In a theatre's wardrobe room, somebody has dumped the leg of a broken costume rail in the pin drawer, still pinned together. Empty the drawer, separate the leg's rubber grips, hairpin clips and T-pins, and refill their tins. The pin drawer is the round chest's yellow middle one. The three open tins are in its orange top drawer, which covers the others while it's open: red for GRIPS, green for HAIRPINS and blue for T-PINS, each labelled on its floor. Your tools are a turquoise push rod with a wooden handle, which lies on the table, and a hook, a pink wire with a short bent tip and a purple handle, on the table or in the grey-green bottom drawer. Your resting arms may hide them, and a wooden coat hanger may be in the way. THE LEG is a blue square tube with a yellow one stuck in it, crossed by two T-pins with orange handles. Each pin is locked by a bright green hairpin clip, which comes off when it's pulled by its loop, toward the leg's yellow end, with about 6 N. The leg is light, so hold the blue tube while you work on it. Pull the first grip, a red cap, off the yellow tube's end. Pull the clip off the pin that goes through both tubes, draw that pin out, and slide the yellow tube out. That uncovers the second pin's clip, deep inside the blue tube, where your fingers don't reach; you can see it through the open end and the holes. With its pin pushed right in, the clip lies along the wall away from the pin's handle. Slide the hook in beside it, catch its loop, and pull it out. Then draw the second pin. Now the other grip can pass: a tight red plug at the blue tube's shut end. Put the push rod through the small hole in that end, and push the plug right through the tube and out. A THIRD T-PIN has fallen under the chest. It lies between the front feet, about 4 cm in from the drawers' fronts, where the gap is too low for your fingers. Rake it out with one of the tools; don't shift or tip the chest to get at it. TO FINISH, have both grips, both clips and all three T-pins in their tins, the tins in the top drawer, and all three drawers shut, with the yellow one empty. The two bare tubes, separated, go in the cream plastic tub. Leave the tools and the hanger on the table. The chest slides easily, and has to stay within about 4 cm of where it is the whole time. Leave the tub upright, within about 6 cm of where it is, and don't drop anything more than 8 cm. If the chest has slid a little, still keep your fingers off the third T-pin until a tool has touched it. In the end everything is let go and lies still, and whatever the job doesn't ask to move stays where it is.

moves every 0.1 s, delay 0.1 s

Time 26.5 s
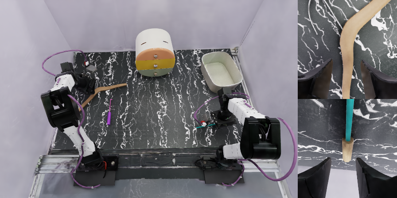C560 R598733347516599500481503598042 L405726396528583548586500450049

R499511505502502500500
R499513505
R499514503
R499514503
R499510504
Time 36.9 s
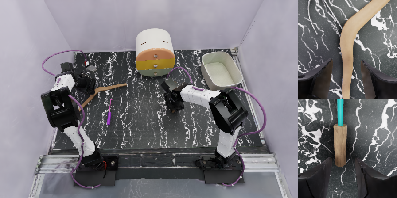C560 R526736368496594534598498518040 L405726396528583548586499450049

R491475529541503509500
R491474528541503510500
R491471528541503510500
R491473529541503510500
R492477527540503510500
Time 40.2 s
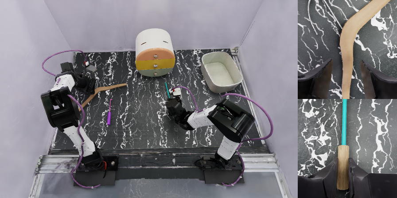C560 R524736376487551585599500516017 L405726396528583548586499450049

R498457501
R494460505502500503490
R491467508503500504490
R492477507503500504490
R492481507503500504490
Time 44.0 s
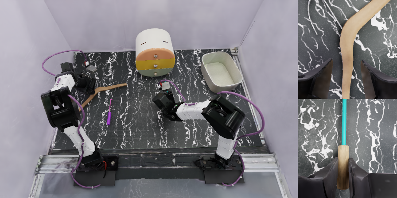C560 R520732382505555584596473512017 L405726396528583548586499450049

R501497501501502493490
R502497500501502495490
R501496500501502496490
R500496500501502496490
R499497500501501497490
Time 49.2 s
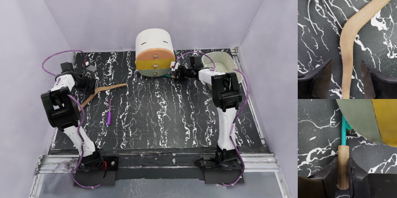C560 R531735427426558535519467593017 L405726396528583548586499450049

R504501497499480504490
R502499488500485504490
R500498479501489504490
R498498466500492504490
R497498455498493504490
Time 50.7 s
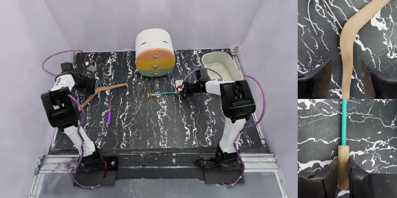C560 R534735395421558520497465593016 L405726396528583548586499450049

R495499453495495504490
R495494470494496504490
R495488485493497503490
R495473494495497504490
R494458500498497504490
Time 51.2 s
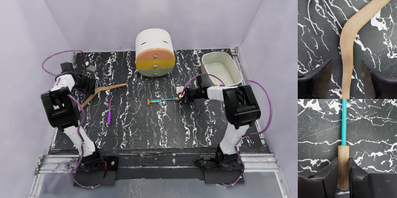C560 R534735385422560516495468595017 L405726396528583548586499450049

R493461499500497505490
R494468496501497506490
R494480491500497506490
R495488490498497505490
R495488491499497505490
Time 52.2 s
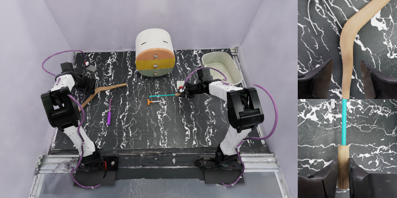C560 R533725386420558516495467594017 L405726396528583548586499450049

R500503497
R501504498
R502504499
R502505499
R502505499
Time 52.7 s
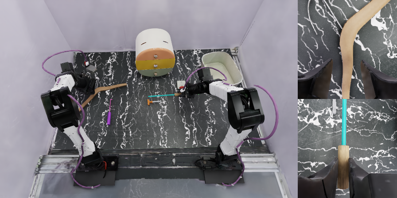C560 R532724385418556514494467594017 L405726396528583548586499450049

R501505499
R501504499
R501504499
R501504500
R501503500
R501503500
R501503500
R500502500
R500503500
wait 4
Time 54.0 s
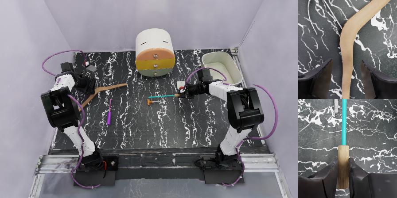C560 R532725385418556513494468595017 L405726396528583548586499450049

hold
R499500495499508501490
R499500489498516502490
R498498486497523503490
R494484492500526505490
R490476500504528506490
R492477502504530507490
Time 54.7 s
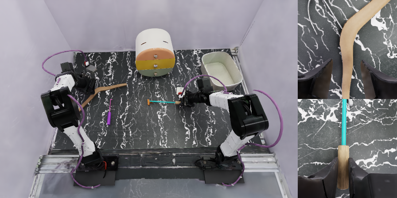C560 R533730376422558522511477597017 L405726396528583548586499450049

R493481500502531507490
R494481500502532507490
R495480501502532507490
R495480501503533508490
R496480501503533508490
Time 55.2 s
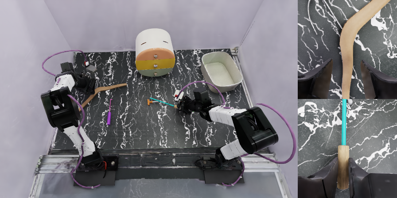C560 R530730369431558543540482590017 L405726396528583548586499450049

R497481500502534508490
R498481500502534509490
R499481499502535509490
R501482498502535509490
R501483497502536509490
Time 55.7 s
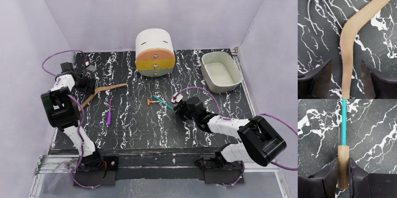C560 R528730362446559560566486574017 L405726396528583548586499450049

R503485495502536509490
R505488492501537508490
R507490492500537508490
R508489492500538508490
R506485494501538508490
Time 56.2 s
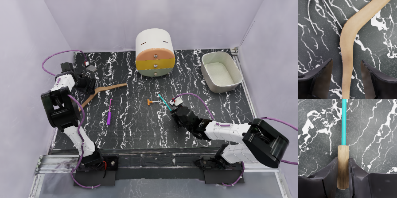C560 R527731355466560572587491549017 L405726396528583548586499450049

R502481495502537509490
R501488496503534508490
R504498497503530506490
R507500500504524504490
R505499505505518504490
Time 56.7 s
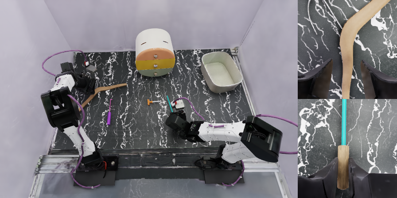C560 R527732349488563577598496519017 L405726396528583548586499450049

R500493509507512505490
R496492511508508505490
R495494510508506504490
R495496509507505504490
R496498508507504503490
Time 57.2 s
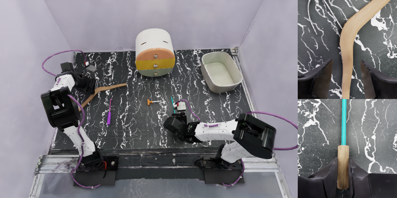C560 R529735349494563578600498509017 L405726396528583548586499450049

R498499506506503502490
R499498505506503502490
R500497504505503501490
R500496503504503501490
R501496503504503500490
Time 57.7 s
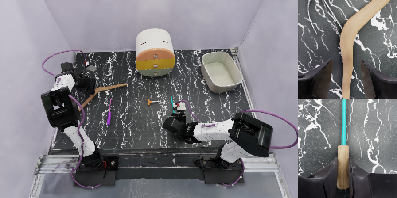C560 R528736350494561579600500508017 L405726396528583548586499450049

R501496503504502500490
R501496503504502500490
R501496503504502500490
R500495503503502500490
R500496503503502501490
R500496503
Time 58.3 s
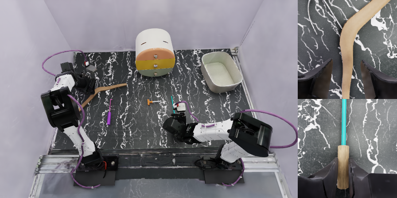C560 R528736350495560580600499507017 L405726396528583548586499450049

R499497502
R499498501
hold
hold
hold
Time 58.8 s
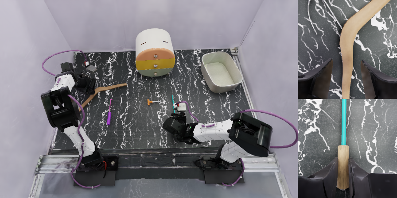C560 R528735351496558581600499506017 L405726396529583548586499450049

R499499500500500500516 L515496502503498499500
R499500500500500500516 L529493504506495498500
R499499500500500500515 L540490506509493497500
R500489500 L547480512513492498500
R500478500 L543473518516490499500
R500467500 L538472520517487499500
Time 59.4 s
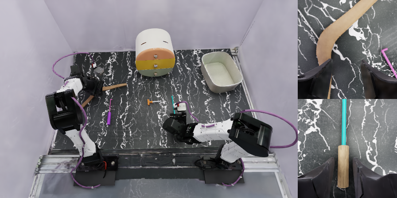C560 R528735351496558581600499506032 L418728394531581551587497451049

R506459503500499501500 L537475520517486498500
R516460505499498500500 L537477519516486498500
R528465505498497497500 L537476520516486498500
R535469506497495495500 L537474520517486498500
R536472504496493495500 L537473520518485497500
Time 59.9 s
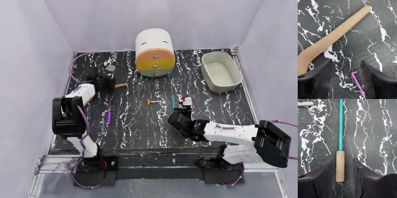C560 R532720353494555583600504505032 L437724398527573562591501459049

R536474503495491495500 L537472520518485497500
R535476502495489494500 L536471520518485497500
R534477501494488494500 L536470521519484496500
R531476501494487494500 L536471520519484496500
R517482499495488496500 L535472519518484496500
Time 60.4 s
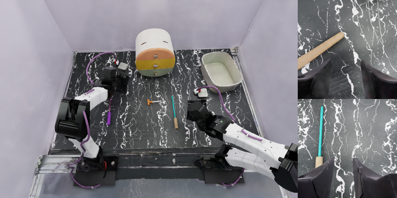C560 R548709356494555583600503506032 L455720401523563574594504467049

R504488498496489497500 L535474519518484495500
R494497495496489497500 L535477519517484495500
R493498496497491498500 L535479520517483495500
R494496499498493500500 L537477521517484495500
R494495500499495500500 L537470524518483494500
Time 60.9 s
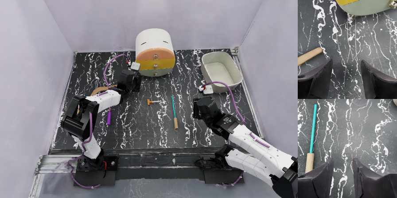C560 R552706356491558581599500511032 L472718403517553583597506476049

R495495501499496501500 L538466524519483493500
R496495501 L538467523519483493500
R499498501 L534470520518484493500
L523475517515486494500
L517476516514487494500
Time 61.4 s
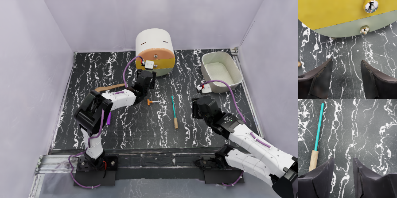C560 R550705356486559580599501517032 L490713407511540591599506486049

L513476515513487494500
L515476514512489494500
L515478511511490495500
L513481509510491495500
L509482509509492495500
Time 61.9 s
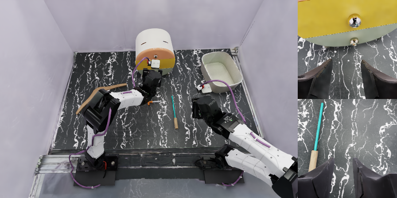C560 R550705356486559580599501517032 L497711410505532595600506493049

L507483509508492495500
L507483509508492495500
L508483508508493495500
L509484507507493495500
L505486506506494496500
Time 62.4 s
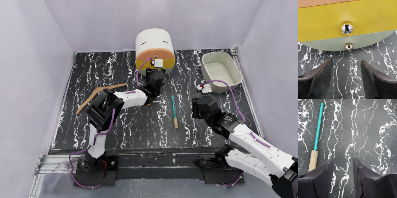C560 R550705356486559580599501517032 L500709411502528596600505496049

L502486506506494496500
L500487505505494496500
L499488505505495496500
L500488505505495496500
L500488505505495496500
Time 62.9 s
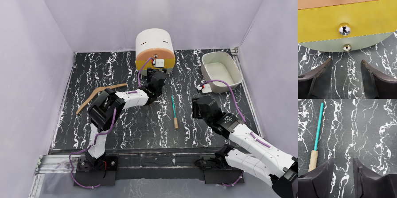C560 R550705356486559580599501517032 L501708412501527596600505498049

L501489504504496497500
L501492503503497498500
L500496501
hold
L499502500
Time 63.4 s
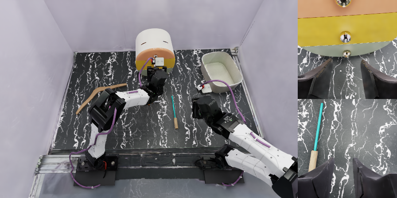C560 R550705356486559580599501516032 L502705413498522597600502502049

L500503500
L500502500
hold
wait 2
L501500509
L501500517
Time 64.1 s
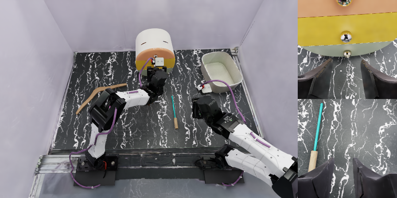C560 R550705356487559580599500516032 L501705413497522597600502502049

L502500522
L500502521
L496504515498500502500
L494505513498500502491
L495505511497501502491
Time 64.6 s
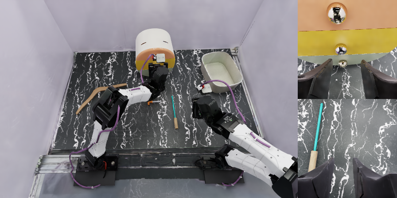C560 R550705356487559580599500516032 L504704419497521598600499504048

L496504512497502502494
L495504513497501503500
L495504513498501503500
L495505512498501503500
L495506509498502503500
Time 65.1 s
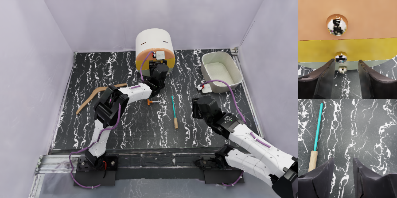C560 R550705356487559580599501516032 L503704423496521598600499504040

L495506506498502503500
L496504504498502503500
L496503504498502503500
L496503503498502503500
L496503503498502503500
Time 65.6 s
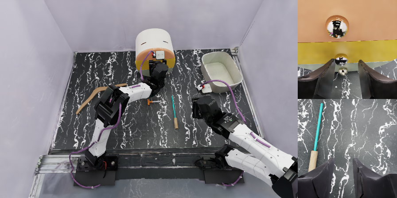C560 R550705356487559580599501516032 L503705424497521598600499504040

L496503503498501503500
L497502502
hold
hold
L501501499500500500460
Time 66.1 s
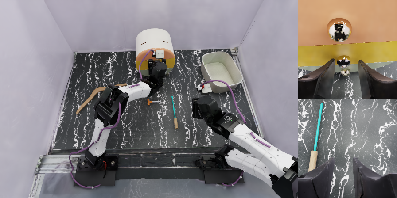C560 R550705356487559580599501516032 L502705425497523597600502503040

L501500500500500500460
L501500500500500499474
L503500499500501498479
L503500499500501498479
L503500499500501499479
L504500484
L505500470
L504500469
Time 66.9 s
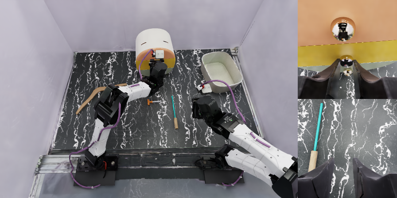C560 R550705356487559580599501516032 L501705425496523597600503503022

L502500458
L503500453
L502500458
L502500458
L502499461
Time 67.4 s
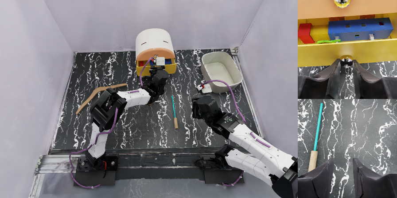C560 R550705356487559580599501516032 L502705413497522597600502503022

L502499459
L501499467
L501499471
L501498474
L500499474
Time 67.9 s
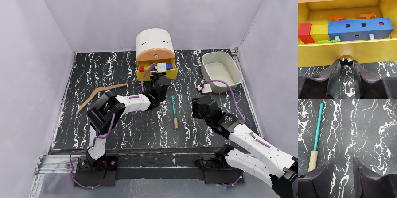C560 R550705356487559580599501516032 L503705404496522597600503503022

L500499475
L500498477
L500498478
L500498478
L500498478
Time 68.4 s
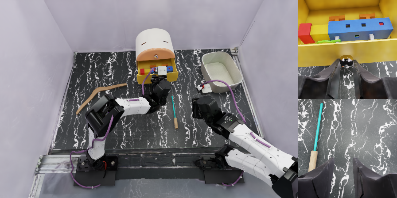C560 R550705356487559580599501516032 L504705399496522597600503503022

L500498480
L499498484
L499498486
L499498488
L499498488
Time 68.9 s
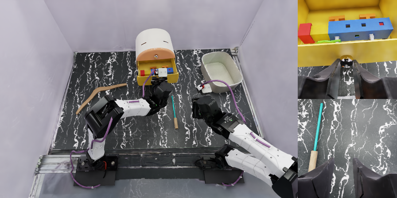C560 R550705356487559580599501516032 L504705397496522597600503504022

L499498488
L499498490
L498498494
L498498499
L498498501
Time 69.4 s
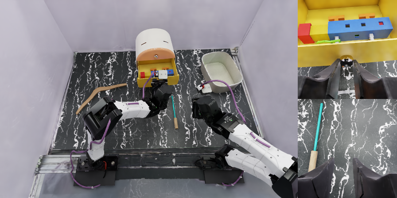C560 R550705356487559580599501516032 L505705393497523597600502503022

L498498502
L498498502
L498498502
L498498502
L499498501
L499498501
hold
L500498501
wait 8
R490494508499492499500 L500498500501500499519
R479488517498484498500 L500498500501500499519
R470481527497477499506 L501498489501500499517
R461472533499472500506 L501500478
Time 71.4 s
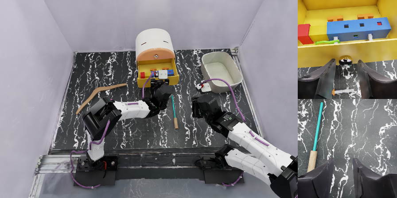C560 R550705358485561578598500520032 L505704393498523597600502502039

R466471526501475502505 L500504479
R465468524503473503500 L490502477499499501500
R465466526504472504500 L476500479497498501500
R469470524503476503500 L472501482496497501500
R469473525503475503506 L466497485495498501500
